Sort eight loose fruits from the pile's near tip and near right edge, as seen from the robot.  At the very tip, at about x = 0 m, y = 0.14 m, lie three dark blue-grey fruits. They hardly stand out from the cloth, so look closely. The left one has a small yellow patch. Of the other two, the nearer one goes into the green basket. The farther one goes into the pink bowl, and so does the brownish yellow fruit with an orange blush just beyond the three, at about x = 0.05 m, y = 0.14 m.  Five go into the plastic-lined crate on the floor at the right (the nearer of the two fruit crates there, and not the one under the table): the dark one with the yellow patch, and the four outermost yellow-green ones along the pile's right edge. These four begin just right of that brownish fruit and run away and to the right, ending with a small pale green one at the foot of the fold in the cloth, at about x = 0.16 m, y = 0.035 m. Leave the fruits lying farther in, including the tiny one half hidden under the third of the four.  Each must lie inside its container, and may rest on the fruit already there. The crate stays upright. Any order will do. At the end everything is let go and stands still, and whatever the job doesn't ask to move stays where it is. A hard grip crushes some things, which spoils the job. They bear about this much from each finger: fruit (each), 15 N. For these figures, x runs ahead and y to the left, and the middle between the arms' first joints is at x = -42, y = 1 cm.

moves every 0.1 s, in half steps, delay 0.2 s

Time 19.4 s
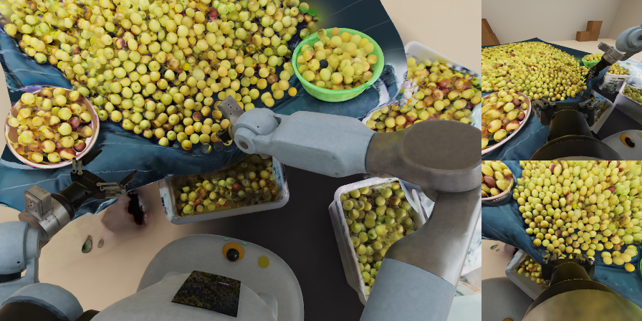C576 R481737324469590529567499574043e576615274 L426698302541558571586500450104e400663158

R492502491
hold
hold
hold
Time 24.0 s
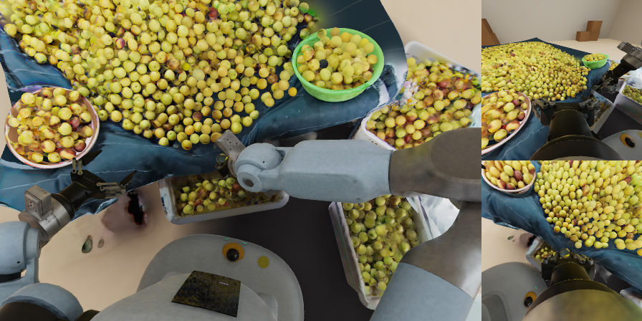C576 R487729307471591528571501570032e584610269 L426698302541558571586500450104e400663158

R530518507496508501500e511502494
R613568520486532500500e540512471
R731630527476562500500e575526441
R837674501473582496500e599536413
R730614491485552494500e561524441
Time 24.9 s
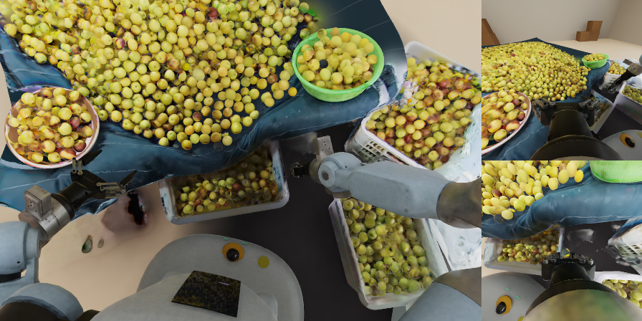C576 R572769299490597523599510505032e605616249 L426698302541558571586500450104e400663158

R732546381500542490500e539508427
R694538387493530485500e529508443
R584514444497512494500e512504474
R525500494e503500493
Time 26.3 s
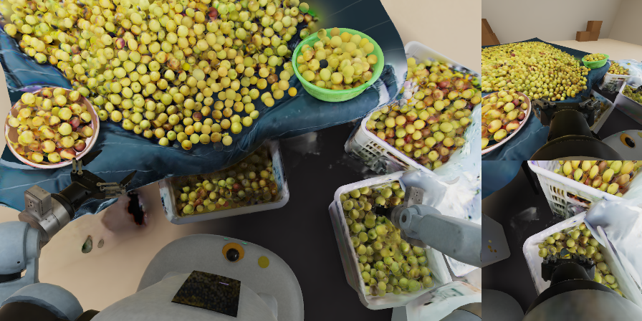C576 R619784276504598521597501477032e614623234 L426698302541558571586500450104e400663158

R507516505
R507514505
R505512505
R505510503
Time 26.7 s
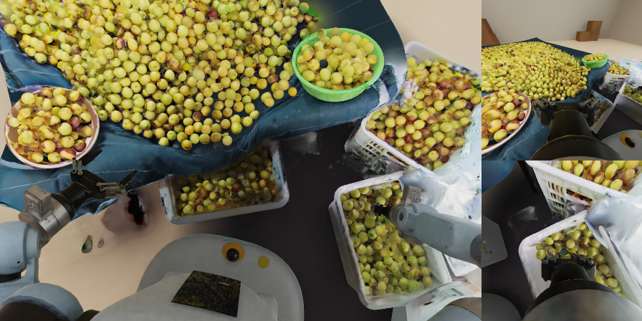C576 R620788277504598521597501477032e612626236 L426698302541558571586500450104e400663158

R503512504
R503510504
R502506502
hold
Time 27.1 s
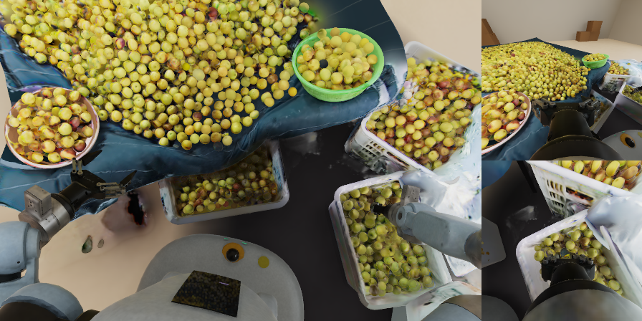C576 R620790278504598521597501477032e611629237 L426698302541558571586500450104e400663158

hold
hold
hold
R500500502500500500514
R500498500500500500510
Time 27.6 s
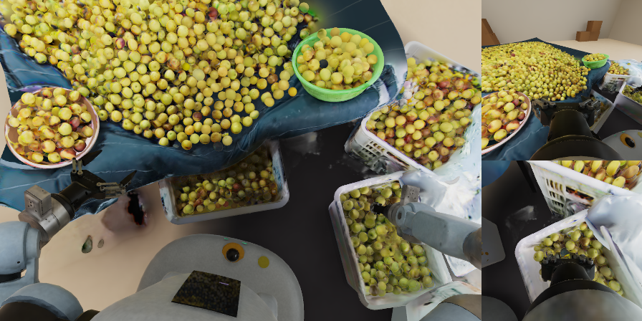C576 R621790278504598521597501477032e611629237 L426698302541558571586500450104e400663158

R493474497500500498506
R489450494
R457442509500492502500
R434446519503484504500
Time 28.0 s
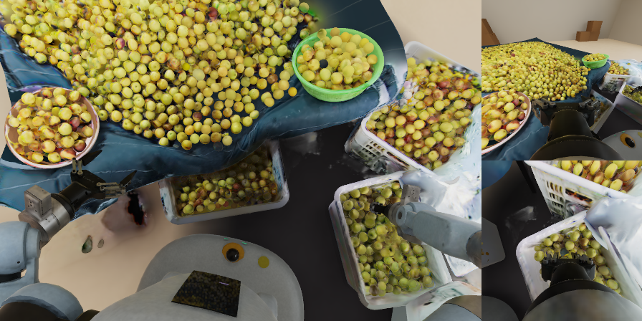C576 R620786278506598521597499477042e612625237 L426698302541558571586500450104e400663158

R413446528505480503500
R408442529505480503500
R400438533505480505500
R400438535505480503500
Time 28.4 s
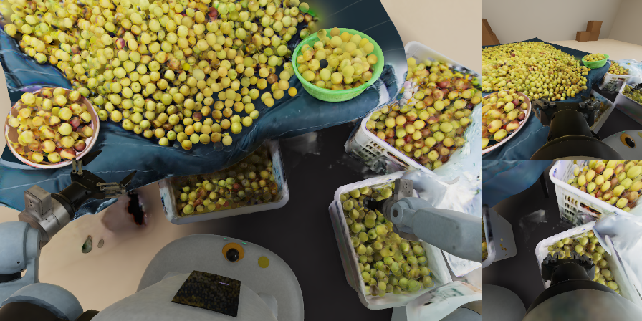C576 R608776282503597523599500488042e614616236 L426698302541558571586500450104e400663158

R400440533502478502500
R400440533503478504500
R404438532505478503500
R406438532504478501500
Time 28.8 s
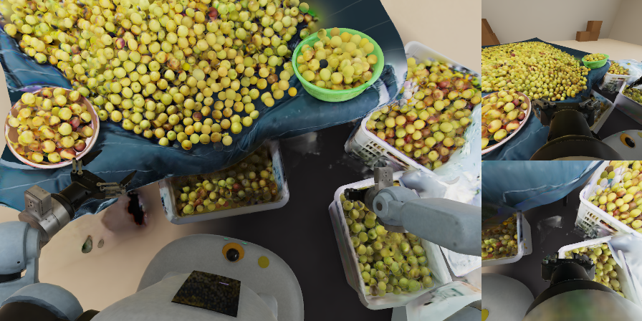C576 R589763289498596526600502502042e612608239 L426698302541558571586500450104e400663158

R402438532505478503500
R402438534505478503500
R406438532504480501500
R404438534504480501500
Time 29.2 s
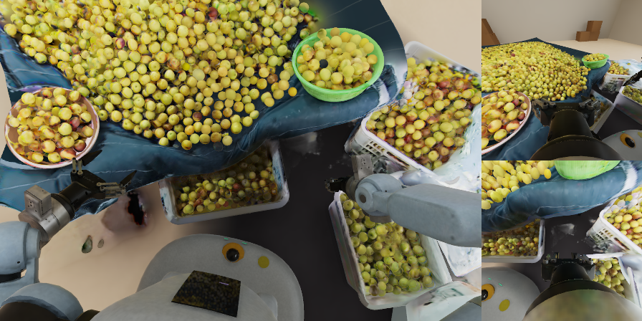C576 R568750297492595529598503519042e609600244 L426698302541558571586500450104e400663158

R419448525502482502500
R435458523504484501500
R467478509502492502500
R488492500
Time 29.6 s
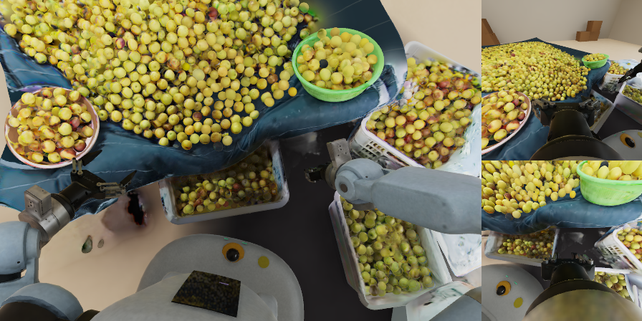C576 R553740303488595530595503530042e605595248 L426698302541558571586500450104e400663158

hold
hold
hold
L521516507494498503460
L543532513489496506460
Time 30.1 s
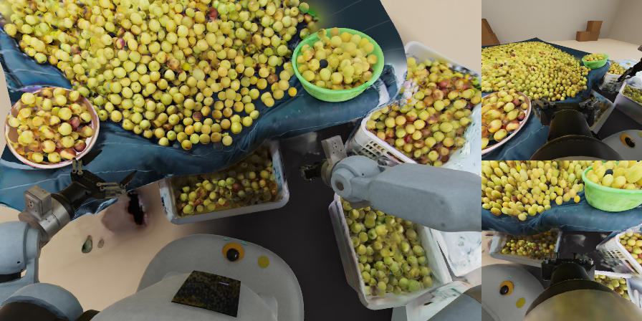C576 R550738304487594530595503532042e604594249 L426698302541558571586500450104e399663159

L564532518487496504460e375458555
L566532520487496504466e291404597
L570552505479498509478e289400646
L552544495483500509489e364432620
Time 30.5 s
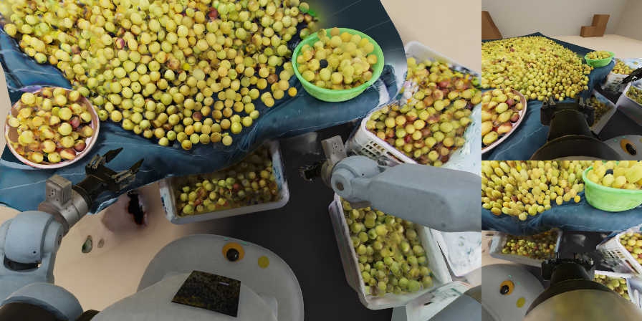C576 R550738303486594530595503532042e604594249 L434703307536563569589499455052e385660170

L550542498483500509500e410468630
L558540509483498507500
L563540516485498507500
L540524512493500505500e477502605
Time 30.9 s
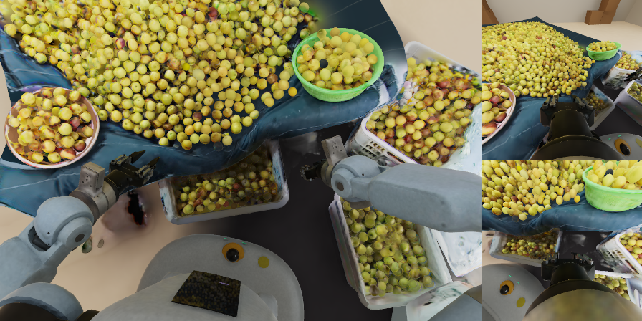C576 R550738303486594530595503532042e604594249 L443711307531572562590498457041e362651191

L539522514493500505500e494512598
L549534516487496506500
L560536521487498506500
L541520516492500503500e517518588
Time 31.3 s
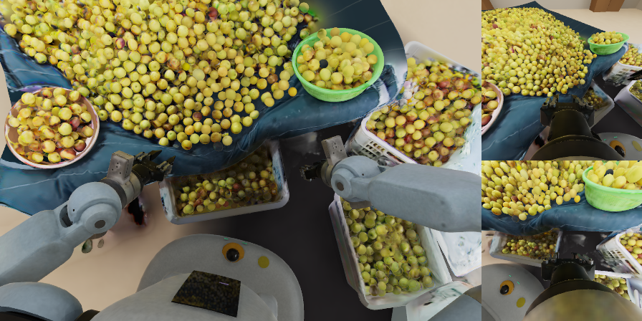C576 R550738303486594530595503532042e604594249 L452718310526579556592498460041e359655215

L539522518493498505500e527524581
L548534520487494508500
L562538522485496507500
L537522518492498503500e533514567
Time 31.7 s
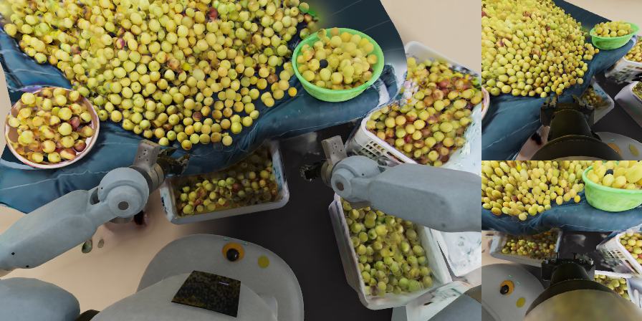C576 R550738303486594530595503532042e604594249 L463725312520586548593499463041e366663235

L535522518493496505500
L541530516489496506500
L549530514488496504500e552520558
L531526515491496506500e536502559
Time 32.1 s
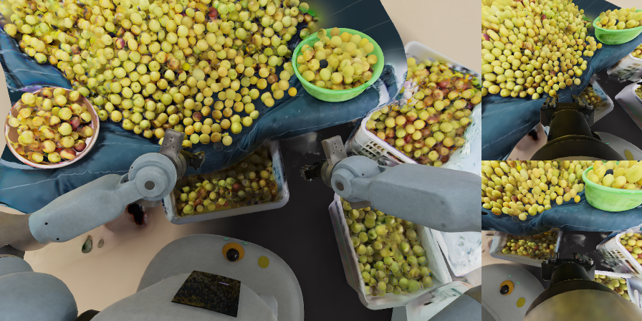C576 R550738303486594530595503532042e604594249 L473731315517590541594499466041e377671247

L520514513494498503500
L516512510496498503500
L515512508496498503500e515486540
L517512503494500503500e510478547
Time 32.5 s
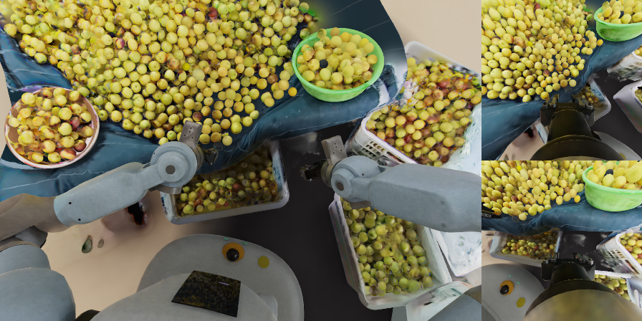C576 R550738303486594530595503532042e604594249 L477735318513592537595499468041e384673255

L510508509
L509508507498498502500
L511510502e506480536
L511508504496498501500e503470544
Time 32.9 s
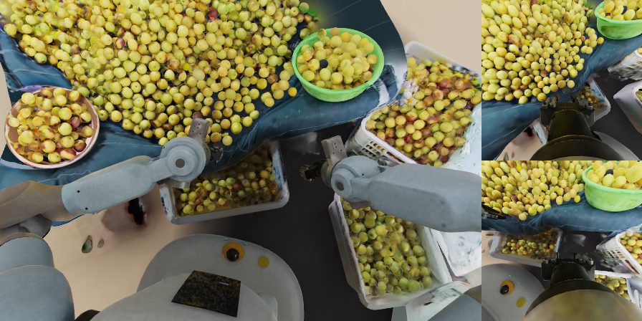C576 R550738303486594530595503532042e604594249 L480737318512593535595500468041e386671262

L505506507
L503504508
L504504501e501484520
Le499482520
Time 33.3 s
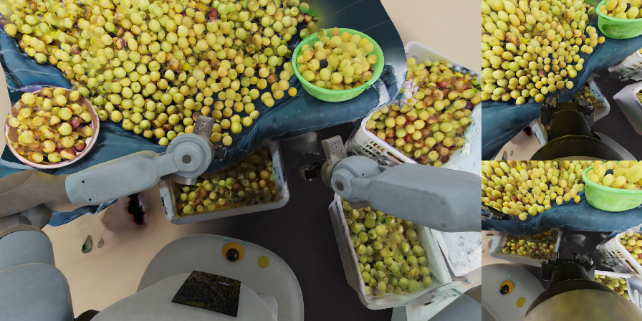C576 R550738303486594530595503532042e604594249 L482738319511594533595500469041e388668267

hold
hold
hold
hold
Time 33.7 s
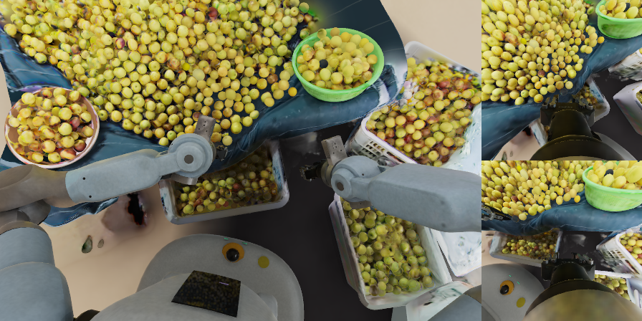C576 R550738303486594530595503532042e604594249 L483738319511594533595500469041e388666269

hold
L499518506
L500534510498500502500
L500538510e508486523
L503530508e505476528
L498520511
L497518507
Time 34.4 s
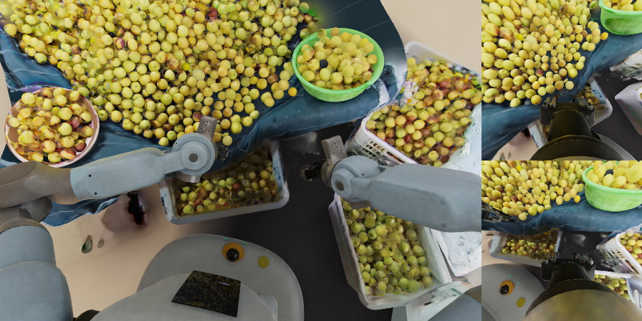C576 R550738303486594530595503532042e604594249 L483744321511594532595500469041e389665271

L499516506
L503514504e504480522
L502514502e502476526
L497510507
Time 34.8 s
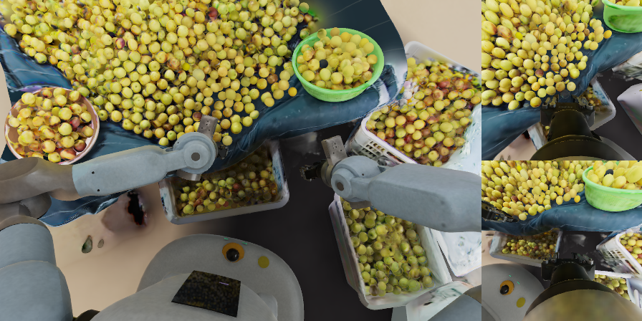C576 R550738303486594530595503532042e604594249 L483748322510594532595500469041e389663273

L497512507
L499508504
Le501492508
Le501492508
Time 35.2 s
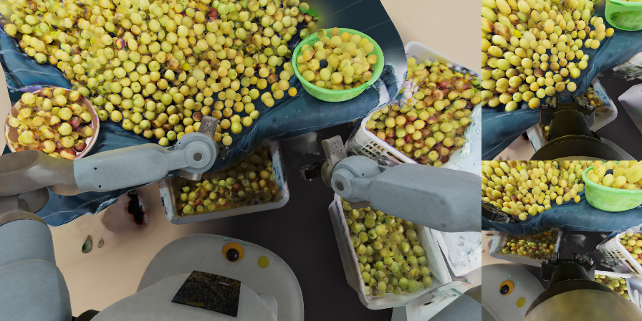C576 R550738303486594530595503532042e604594249 L483750323510594532595500469041e390661276

hold
hold
hold
L500500498500500500495
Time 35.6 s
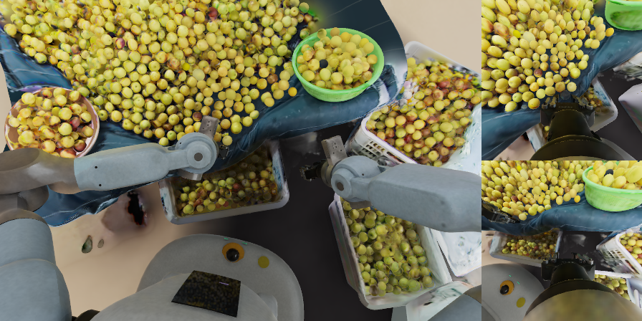C576 R550738303486594530595503532042e604594249 L483750323510594533595501469041e390660277

L500500498500500500495
L500500500500500500492
L500500500500500500492
L500498500500500500492
L500500500500500500492
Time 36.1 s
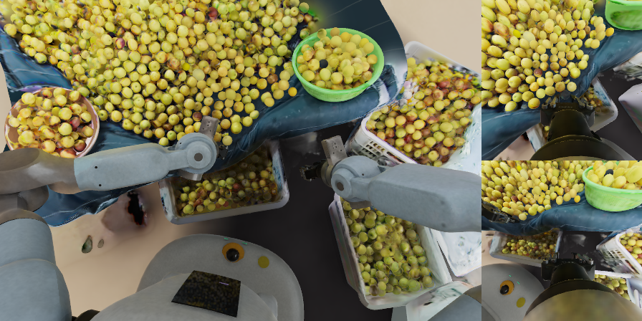C576 R550738303486594530595503532042e604594249 L483750323510594533595501469034e390660277

L500500500500500500492
L500500500500500500492
L500500500500500500495
L500500500500500500495
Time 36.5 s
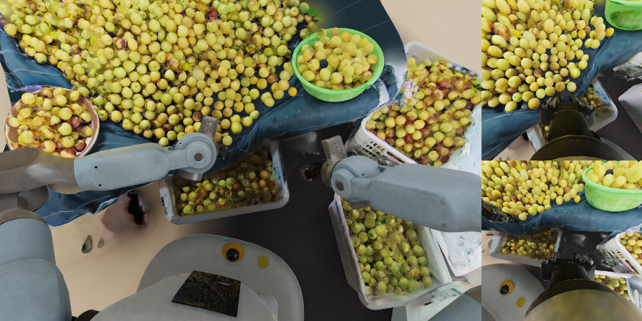C576 R550738303486594530595503532042e604594249 L483750323510594532595500469028e390660277

L495476493500500500506
L489452484
L468442493502492500500
L449444500506484499500
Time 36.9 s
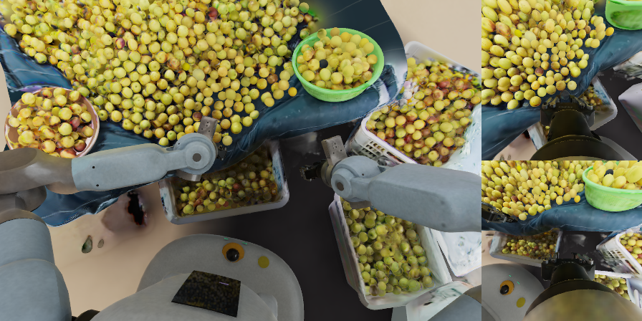C576 R550738303486594530595503532042e604594249 L482748322509594532595501469028e388659276

L424442506506478501500
L415440502504478501500e440452478
L410436507506478501500e437444474
L410436507508478501500
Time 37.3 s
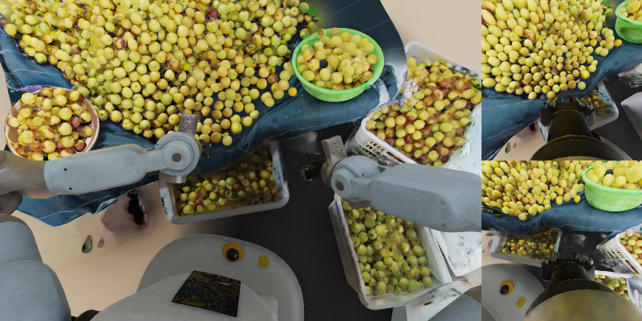C576 R550738303486594530595503532042e604594249 L469736321504593535598502482028e379652273

L410436507508478501500
L410436507506478501500
L410436507506478501500
L408434509506478501500
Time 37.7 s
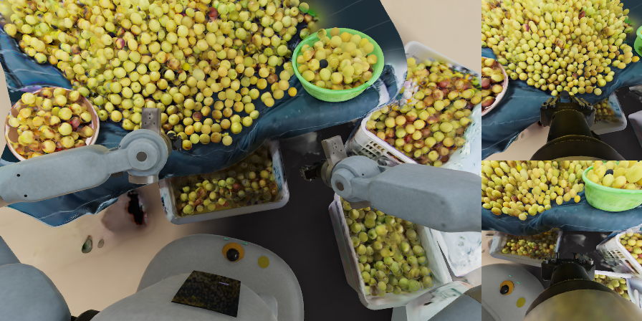C576 R550738303486594530595503532042e604594249 L449724323497592540600504499028e366641266

L408434509506478501500
L407434511509478503500
L408436509507478503500
L410436507506478501500
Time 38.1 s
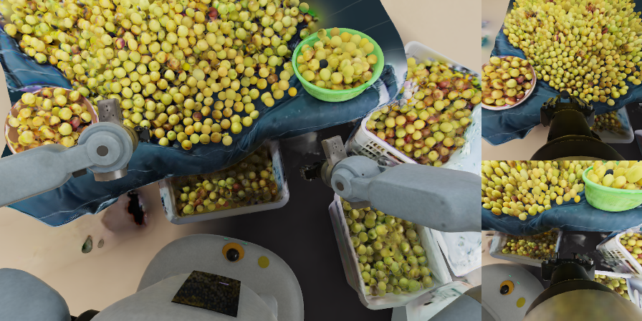C576 R550738303486594530595503532042e604594249 L429711324489590542599504516028e356628256

L423444511506482501500
L438456508506486501500
L470476505504492501500
L494492503
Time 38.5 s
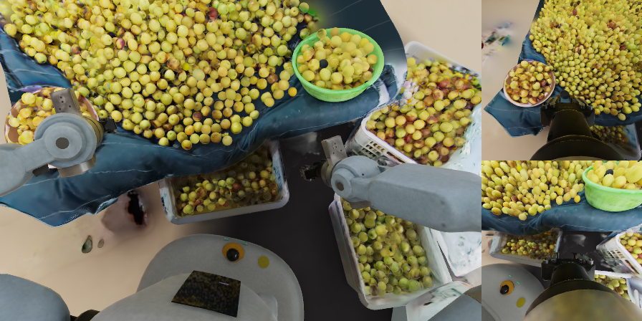C576 R550738303486594530595503532042e604594249 L411700325482588543595505531028e350617246

L504498501
hold
hold
L444516507500482498500e494480479
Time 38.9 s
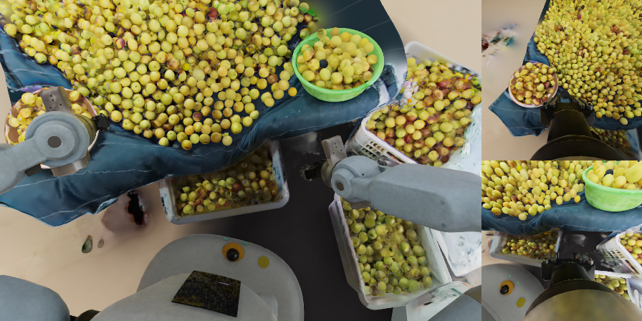C576 R550738303486594530595503532042e604594249 L409698325480588544594505533028e349612241

L308542513508442497500e485438436
L173540511519414505500e484404405
L268518496512444510500e495436442
L346498487508468511500e501460469
L431498497507486503500e501480484
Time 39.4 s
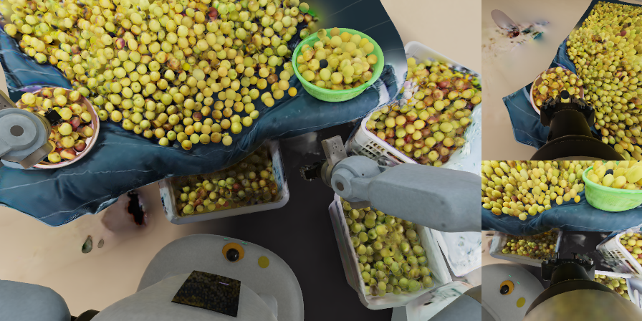C576 R550738303486594530595503532042e604594249 L369704327464584540575500567028e347603232

L456498493501492506500
hold
hold
hold
